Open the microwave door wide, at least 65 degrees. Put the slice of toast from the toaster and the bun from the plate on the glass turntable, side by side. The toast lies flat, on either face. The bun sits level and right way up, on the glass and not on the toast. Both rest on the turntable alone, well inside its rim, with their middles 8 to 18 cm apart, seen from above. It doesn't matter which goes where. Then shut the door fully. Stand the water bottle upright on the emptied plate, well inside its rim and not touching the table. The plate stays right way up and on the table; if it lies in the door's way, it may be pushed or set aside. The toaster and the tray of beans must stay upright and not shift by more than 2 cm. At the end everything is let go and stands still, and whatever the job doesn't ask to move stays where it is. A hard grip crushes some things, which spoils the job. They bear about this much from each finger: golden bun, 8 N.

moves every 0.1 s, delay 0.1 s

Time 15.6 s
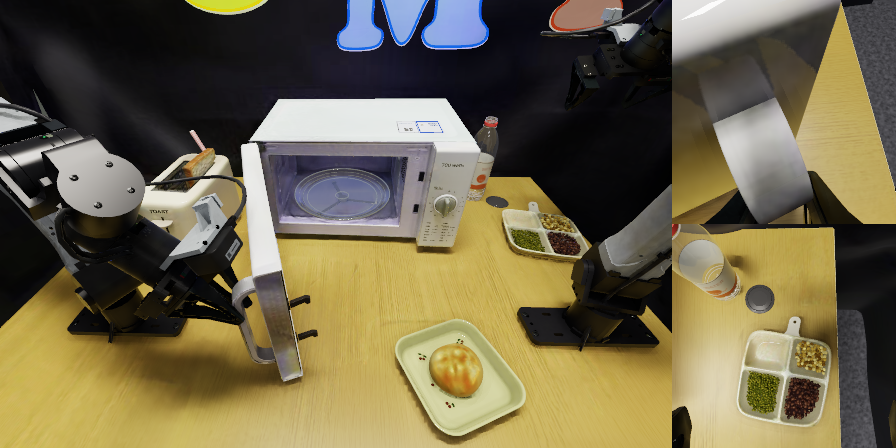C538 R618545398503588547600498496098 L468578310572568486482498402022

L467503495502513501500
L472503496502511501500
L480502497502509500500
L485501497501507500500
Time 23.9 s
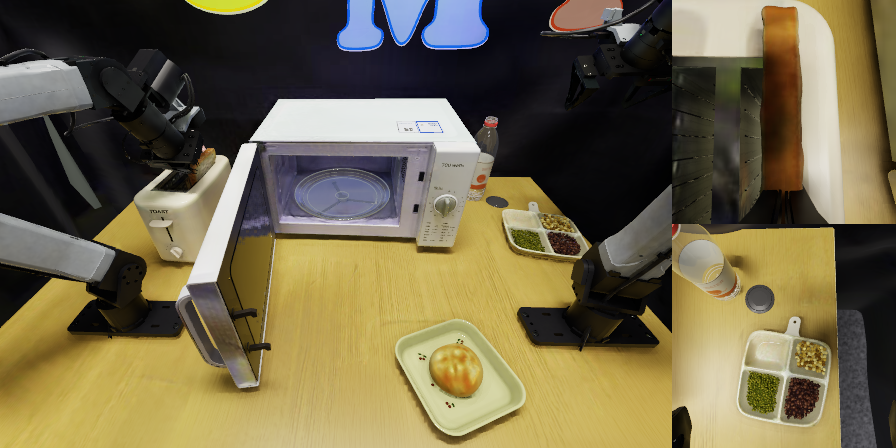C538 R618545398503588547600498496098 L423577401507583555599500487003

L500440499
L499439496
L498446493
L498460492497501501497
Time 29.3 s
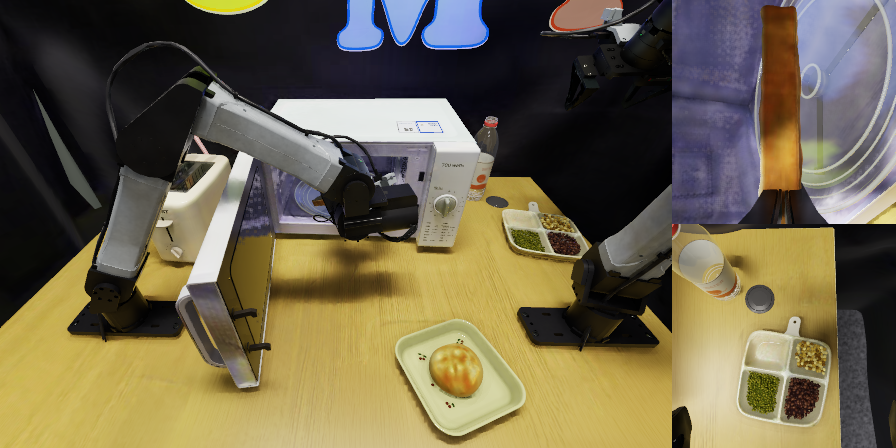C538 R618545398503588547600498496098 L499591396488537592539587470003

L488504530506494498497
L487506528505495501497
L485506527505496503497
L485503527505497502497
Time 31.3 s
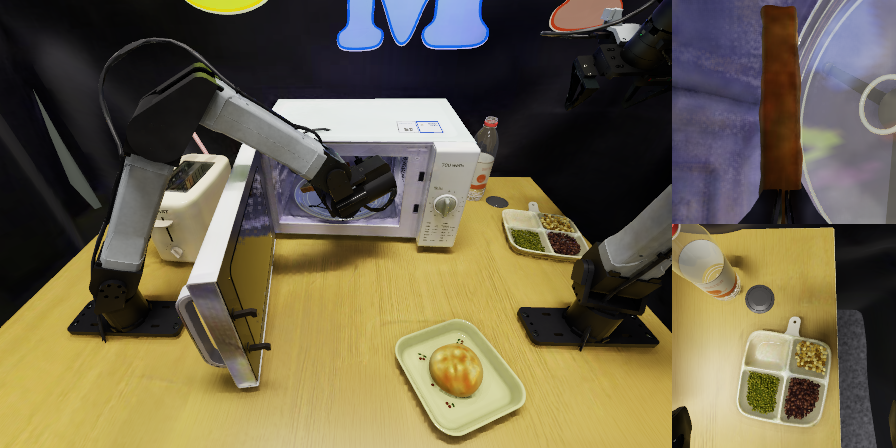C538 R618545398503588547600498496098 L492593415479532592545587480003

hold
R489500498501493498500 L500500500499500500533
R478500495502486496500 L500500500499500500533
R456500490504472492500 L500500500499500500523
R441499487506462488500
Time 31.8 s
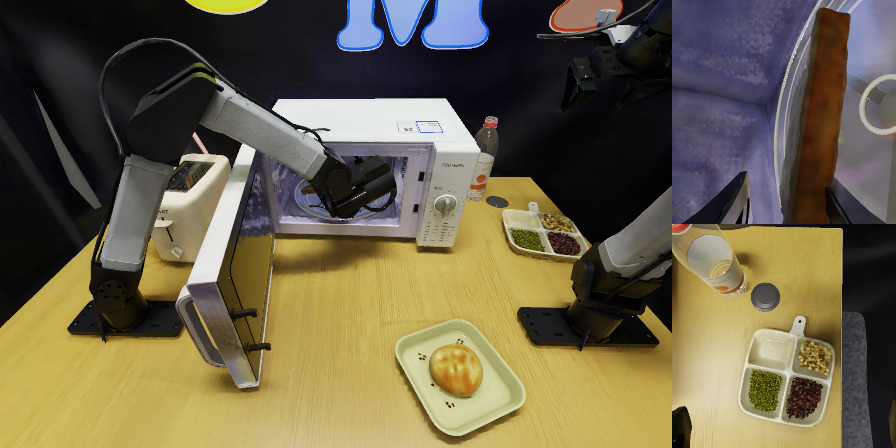C538 R614546398501588547600497504098 L492593415479532592545587480035

R432498485508455486500 L504500492
R432498485509454485500 L509500484
R436500485509454484500 L513500474500501500500
R438501484510454483500 L517502466500503500500
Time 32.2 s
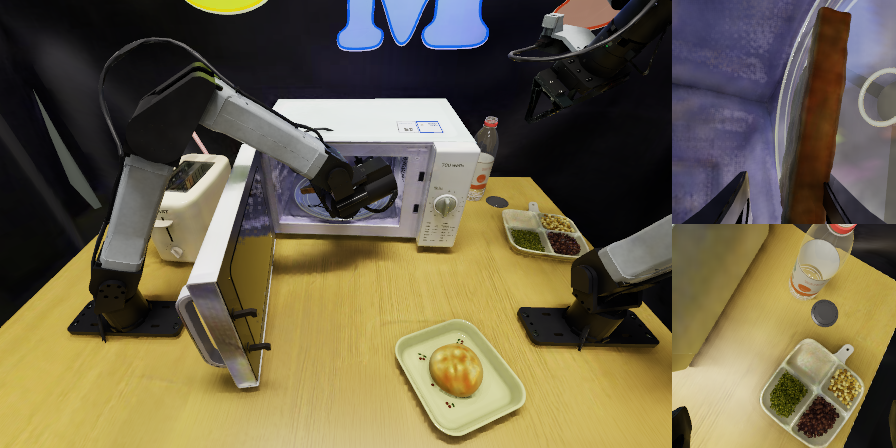C538 R590546391486586550585484550098 L492592413479533592546587480035

R443501480511455482500 L514506452498509504500
R447501476512455482500 L512507443497514506500
R453501471513456482500 L511501432497522505500
R456502468514456482500 L508493426496528504500
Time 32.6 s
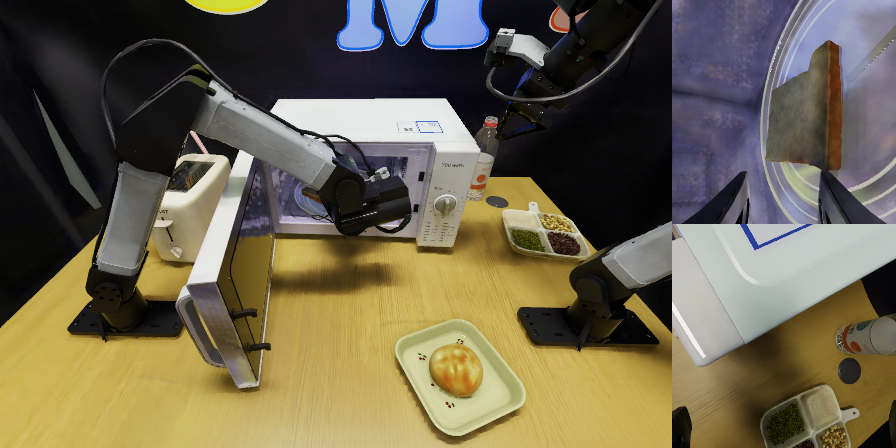C538 R569547382474584547545468583098 L498591397490534594541587473035

R460503463515456481500 L508474433491530497500
R462504460516456481500 L513460440486531490500
R467505456517456481500 L513447457480527483500
R470506454517457480500 L510441470476524480500
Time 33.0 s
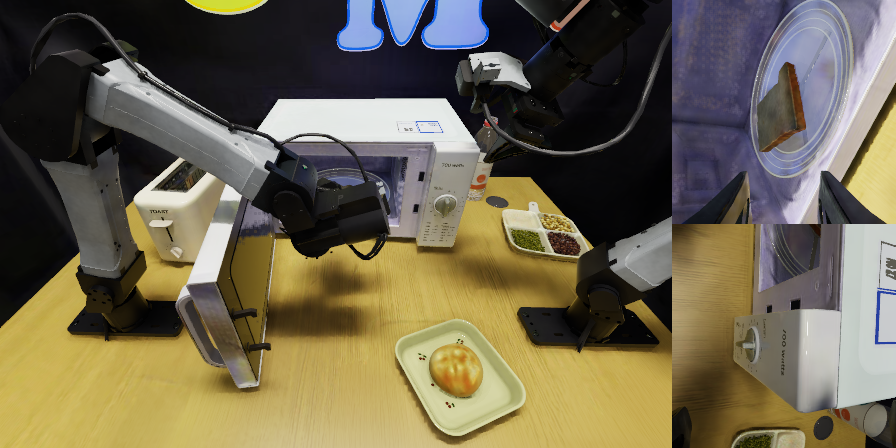C538 R554548367465584542493453588098 L498580374520539590534583456035

R475510452517458479500 L507442475473523481500
R478514450517458477500 L504446473472524482500
R484518446518459476500 L493452466470525484500
R488522443519459476500 L482458458469527486500
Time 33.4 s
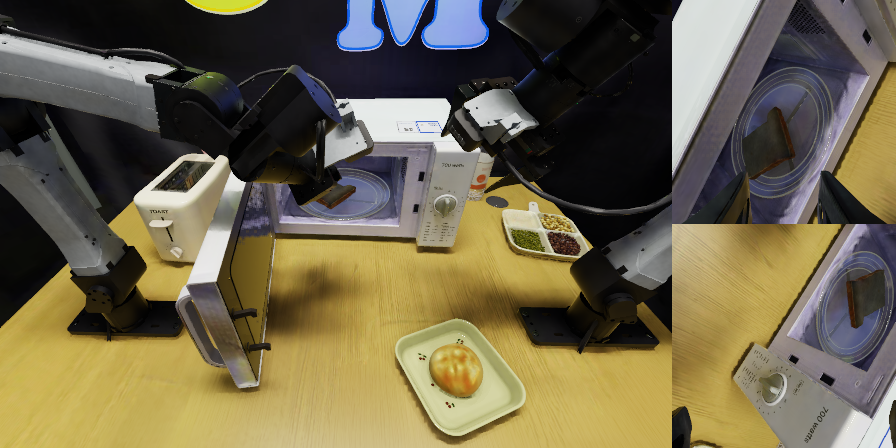C538 R543551348461585535444448564098 L497557368548550572541560431035

R496528439520461476500 L465476449470527492500
R503533438521463475500 L455489444471527496500
R512541439522467474500 L448504441473526501500
R518545442523471475500 L444516439474526505500
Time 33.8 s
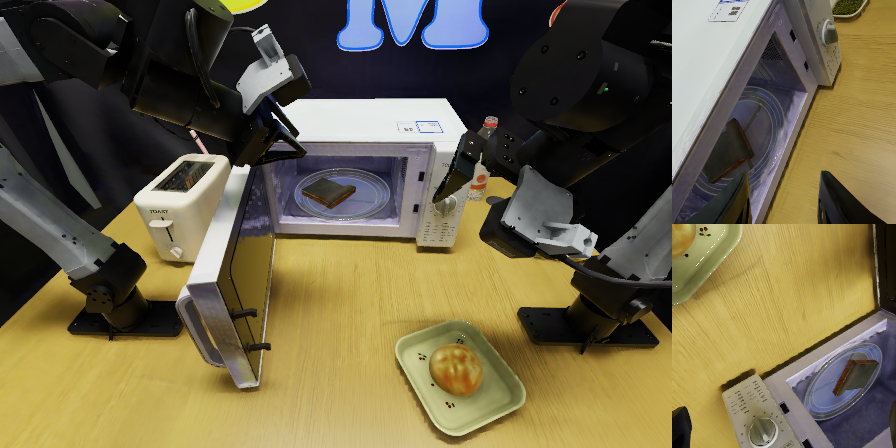C538 R540560324465588532412457521098 L483543356570555545530534411035

R521548446523474476500 L444524440476525508500
R522549449522476477500 L445525442477523509500
R516558466521480480500 L452522449480520509500
R511567482520483483500 L458519455482517508500
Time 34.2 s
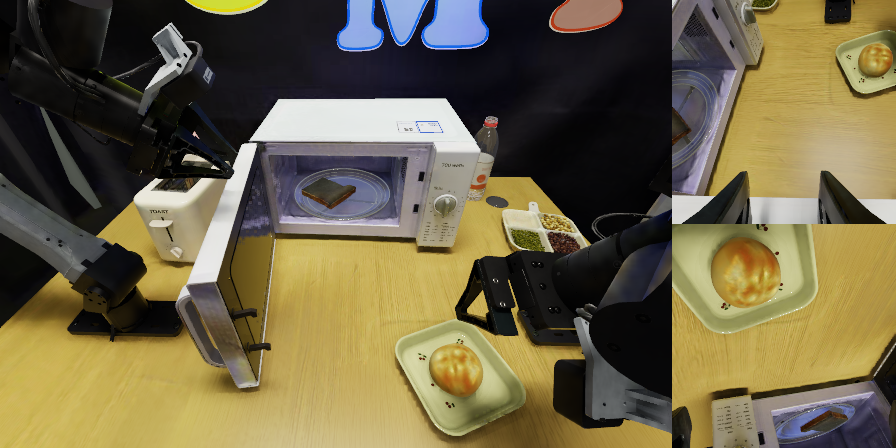C538 R544576302475588539404480483098 L463544340578561515508515401035

R505565502516488487500 L470516467487512508500
R498558511512491492500 L480514474490508507500
R494541511507493496500 L491511485493504506500
R493529510506494498500 L498507491495501504500
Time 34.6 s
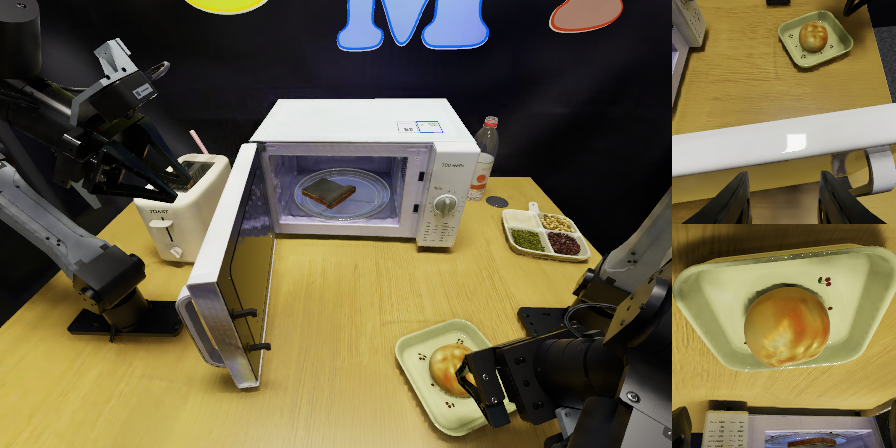C538 R547597301483585549404497471098 L452547331576564497493503400035

R494515507505496499500 L502505495497499503500
R497507507505497499500 L503504494498500503500
R501503508505497498500 L504503494
R503502509506498497500 L505503495
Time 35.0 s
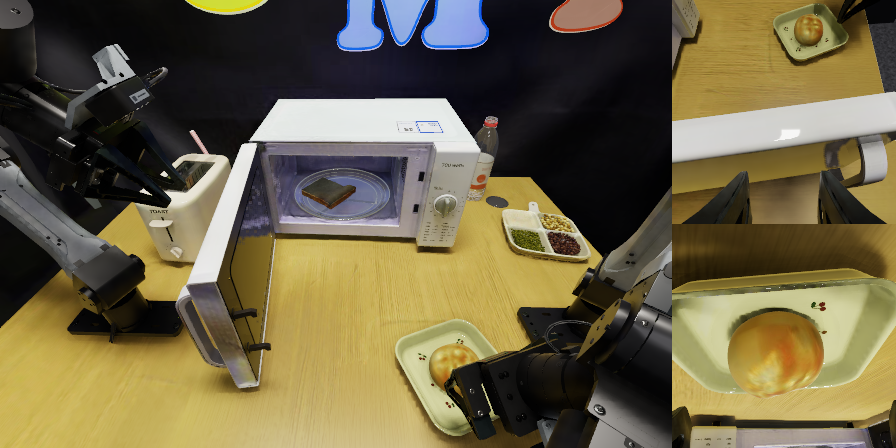C538 R545602301480585548405496468098 L451547331575566496494501400035

R504501510506498497500 L505502495
R504501510506499497500 L504501495
R504501510506499497500 L503500495
R504500509505499497500 L502499497
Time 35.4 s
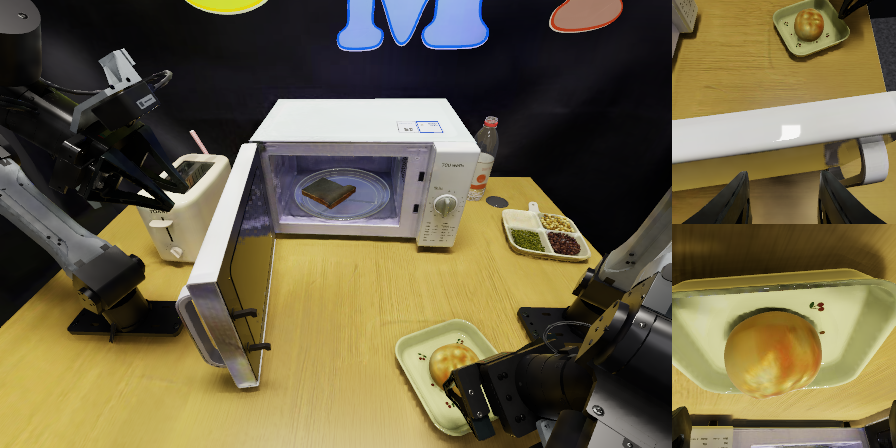C538 R545602301479585549406496467098 L452549330574568497494501400035

R504500507504500498500 L501498497
R503499504 L501498498
R502499502 L501498499
hold
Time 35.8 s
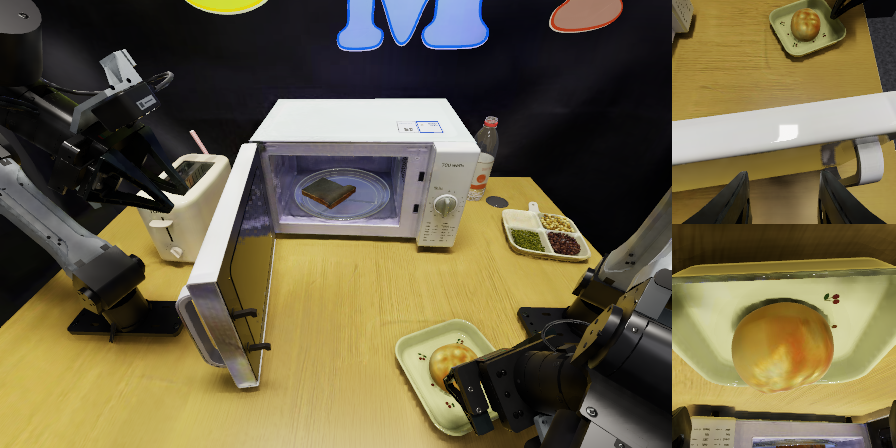C538 R545602303481583552406500466098 L452548329574568495494500400035

hold
hold
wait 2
R497510504499500500495
R495519510499500500495
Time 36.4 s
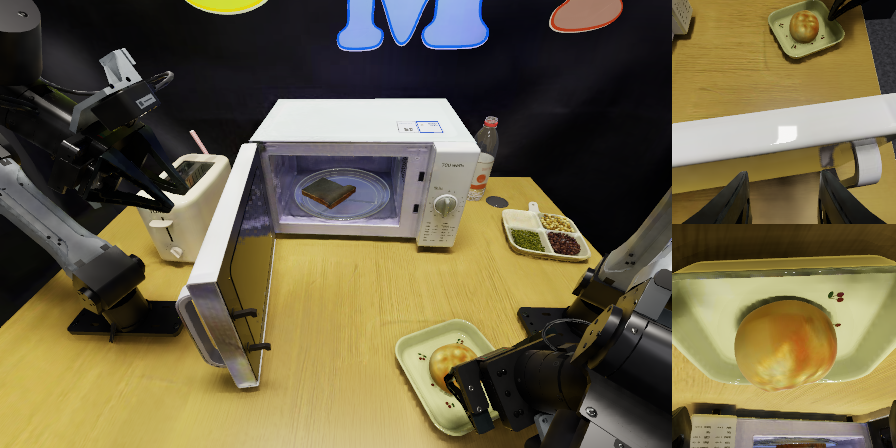C538 R546602304481583553406500466097 L452548329574567495493500400035

R492530517499500500495
R488536518498499501495
R485531512497498503495
R484525505496497504495
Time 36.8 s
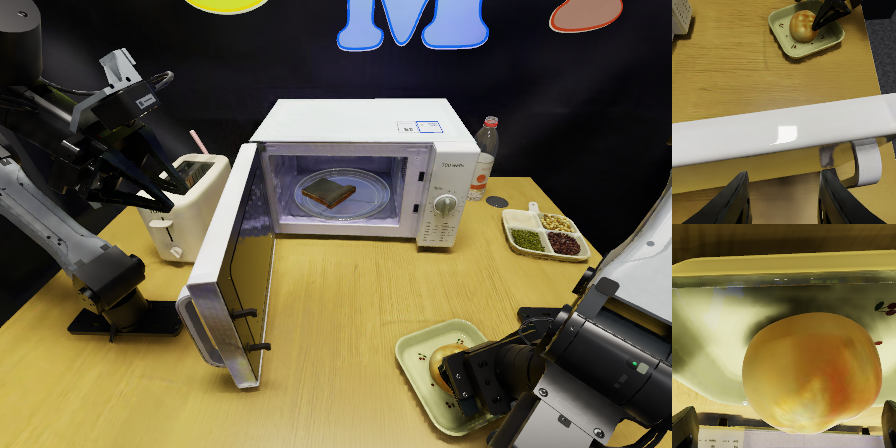C538 R547609310485582555405504469091 L452548329574567495493500400035

R486515498496497504495
R489508495497497503495
R491503495498498503495
R493502496498498502495
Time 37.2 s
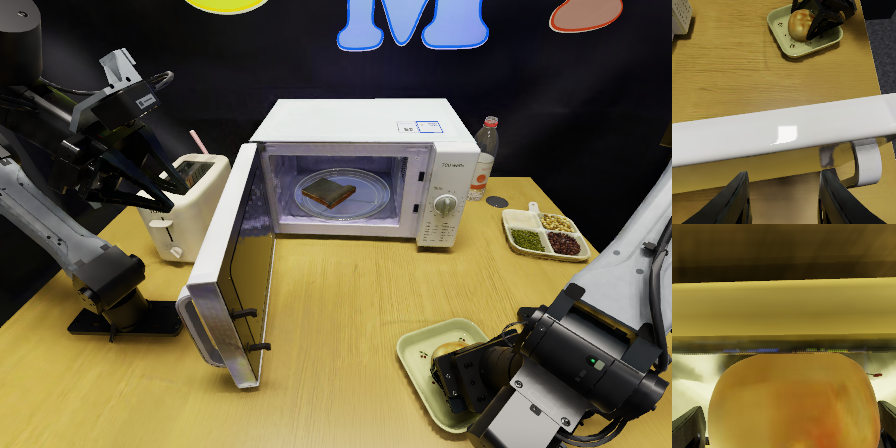C538 R544615313484583554405502468084 L452548329574567495493500400035

R494501497498498502495
R495501497499498501495
R496501498499499501495
R497500499499500501495
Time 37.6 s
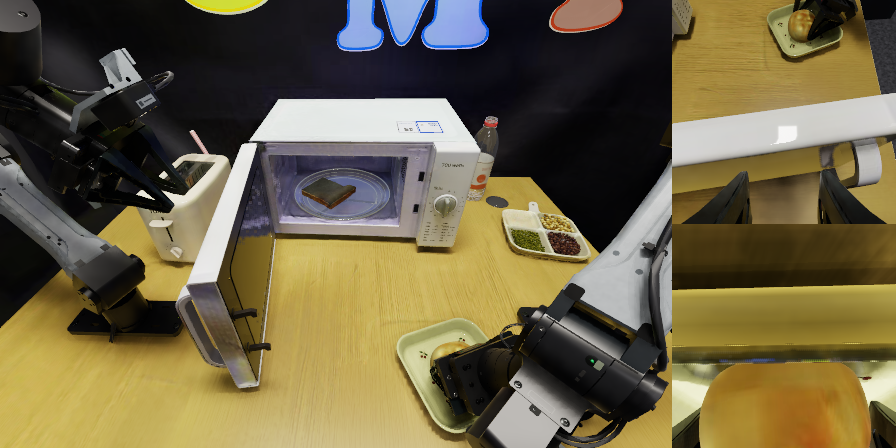C538 R543616312482583553406501466076 L452548329574567495493500400035

R498500499499500501495
R499500499500500501495
R500500499500500500495
R500500500500500500495
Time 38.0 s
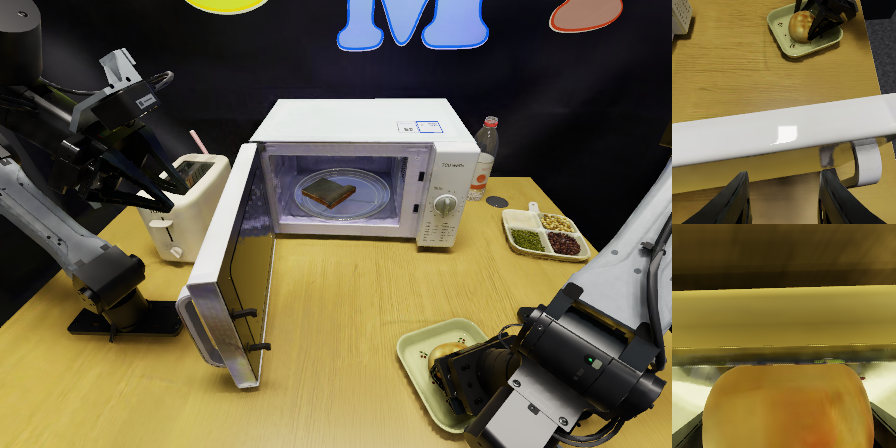C538 R543616312481583552406500466070 L452548329574567495493500400035

hold
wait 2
R499488502
R498475504
R496460507
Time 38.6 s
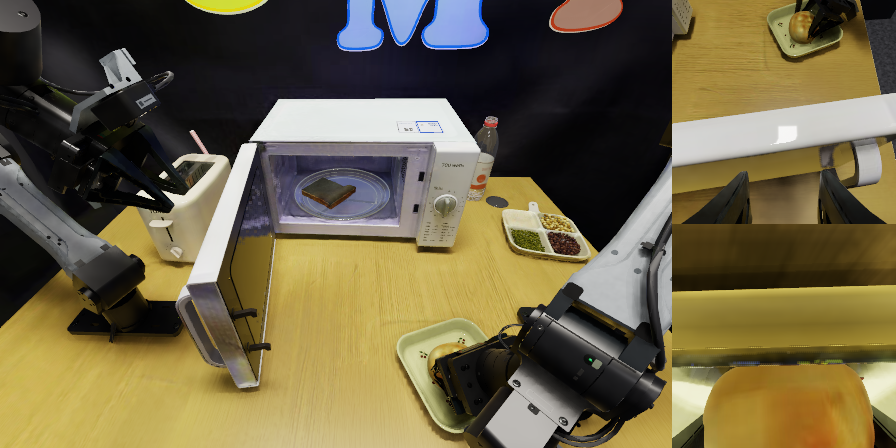C538 R542616312481583552406500466066 L452548329574567495493500400035

R493446509
R495449509
R499459509
R504476508502499498500
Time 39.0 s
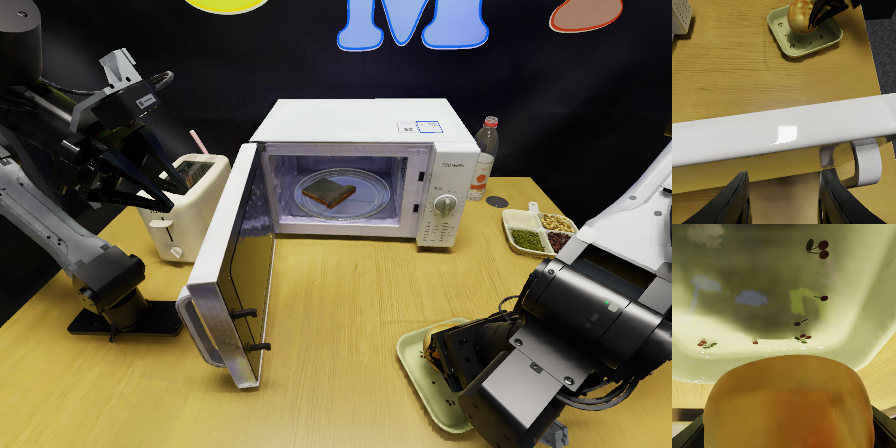C538 R539603313480584551406497467066 L452548329574567495493500400035

R505486506502499498500
R503489504
R501489503
R500490502
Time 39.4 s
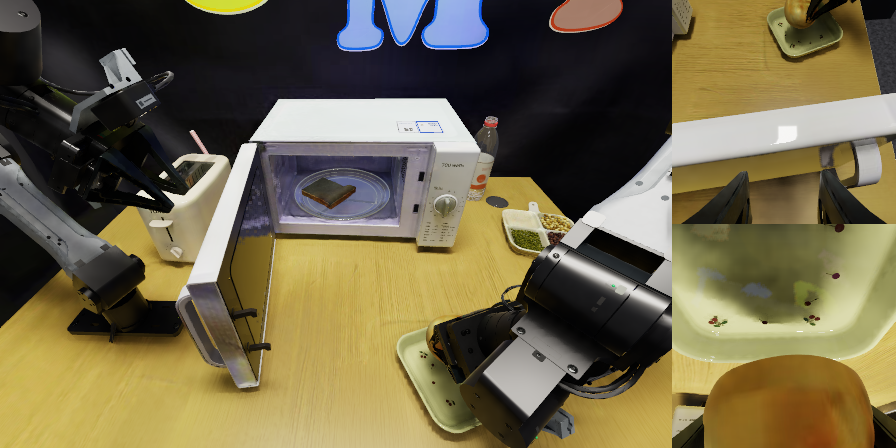C538 R540601314482583552406501466066 L452548329574567495493500400035

R500490501
R499491501
R499493500
R500497500
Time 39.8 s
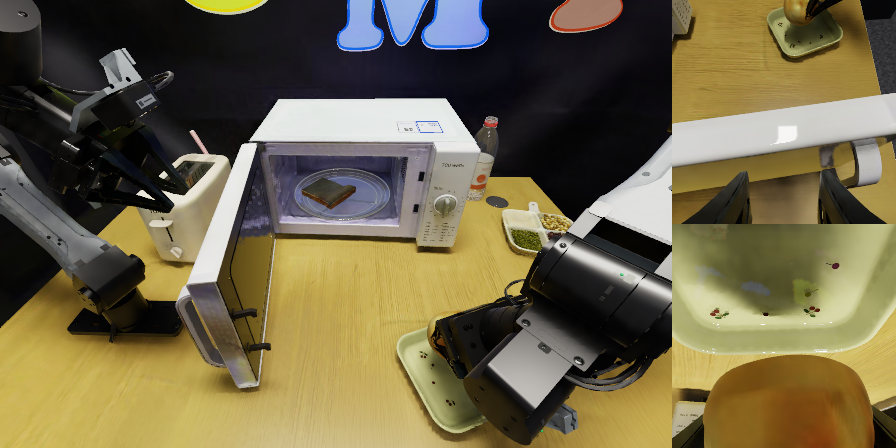C538 R540599315481583552406500466066 L452548329574567495493500400035

hold
hold
hold
R492498508501503500500
R483496517503506500500
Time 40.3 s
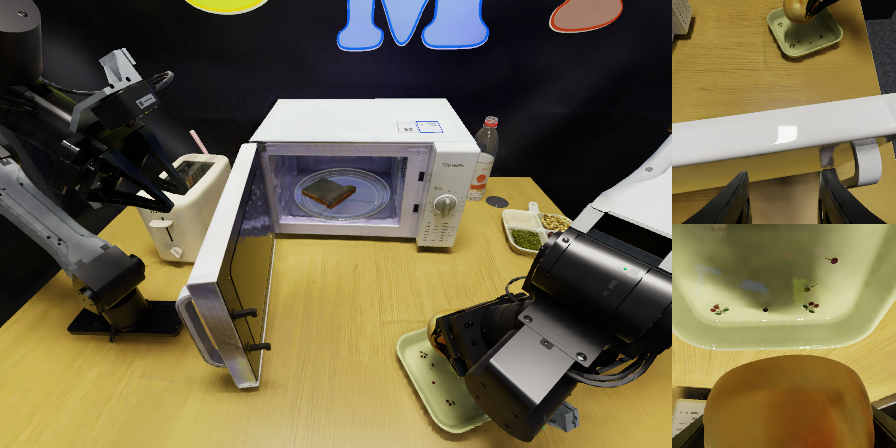C538 R540598315481583552406500466066 L452548329574567495493500400035

R467491533506511501500
R457490545509514500500
R451490554511516499500
R449489557512516498500
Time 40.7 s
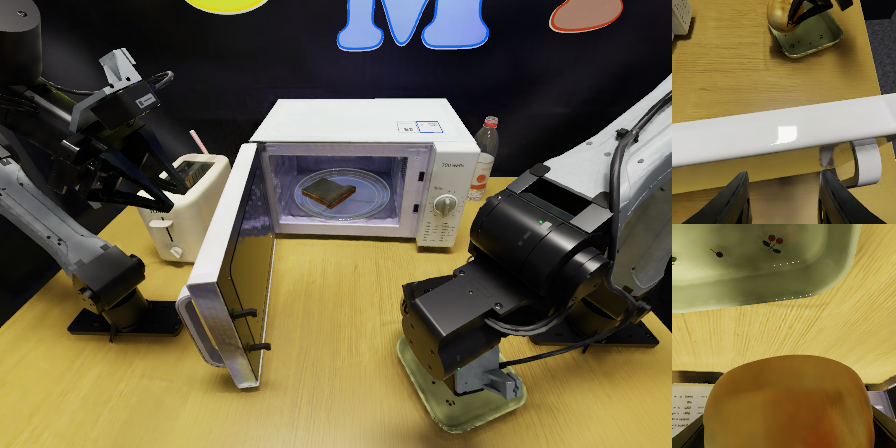C538 R529594326486581557402497481066 L452548329574567495493500400035

R454490561513515497500
R459492564514514497500
R473497571515513495500
R481500576516512495500
